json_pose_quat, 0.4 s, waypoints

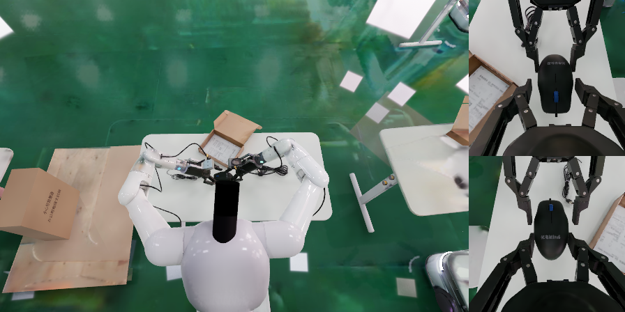R 412 -13 171, 0 67 -74, 100 0 0, 56. L 416 22 171, 0 -75 -66, -100 0 -1, 71. Camera -131 -35 1479, 45 -2 -89, -6 -100 -1
{"right": {"position": [0.412, -0.013, 0.171], "rotation": [0.254, -0.662, -0.658, -0.252], "gripper": 0.056}, "left": {"position": [0.416, 0.022, 0.171], "rotation": [0.288, 0.644, -0.647, 0.291], "gripper": 0.071}}

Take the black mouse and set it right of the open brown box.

{"right": {"rotation": [0.254, -0.663, -0.658, -0.251], "gripper": 0.015}, "left": {"position": [0.414, 0.022, 0.170], "rotation": [0.286, 0.645, -0.648, 0.288], "gripper": 0.076}}
